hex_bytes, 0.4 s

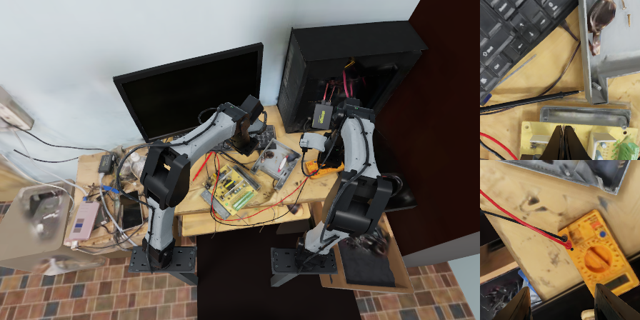R 287 732 434, -7 99 8, 29 -6 96, 44. L 29 765 496, 17 97 19, 77 -1 -64, 3. Camera 893, 1 86 51, 100 -2 0

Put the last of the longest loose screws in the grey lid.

8008008008008008008D49969998A17F78B9800FFF
